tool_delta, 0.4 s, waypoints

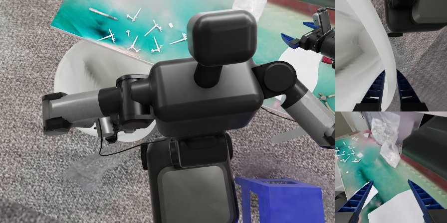R 497 948 551, -39 60 69, 88 3 47, 102. L -273 1379 207, 0 100 -5, 11 -5 -99, 30. Camera 1175, 0 97 23, 100 0 0

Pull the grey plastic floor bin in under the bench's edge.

L581481496503502482488
